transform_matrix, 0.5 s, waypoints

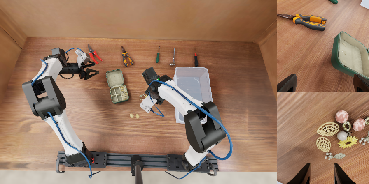R 323 -87 52, 14 -3 -99, 60 80 6, 28. L 471 255 95, 33 -81 -48, -86 -47 19, 68. Camera 31 -4 857, 37 1 -93, 3 -100 0
right matrix: -0.787 0.601 0.139 0.323 0.603 0.797 -0.031 -0.087 -0.130 0.059 -0.990 0.052; gripper: 0.028
left matrix: 0.384 -0.863 0.328 0.471 -0.355 -0.466 -0.811 0.255 0.853 0.195 -0.485 0.095; gripper: 0.068

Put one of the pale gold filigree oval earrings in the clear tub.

right matrix: -0.840 0.529 0.122 0.323 0.528 0.848 -0.043 -0.081 -0.126 0.028 -0.992 0.037; gripper: 0.027
left matrix: 0.384 -0.864 0.327 0.471 -0.355 -0.465 -0.811 0.255 0.853 0.195 -0.485 0.096; gripper: 0.069
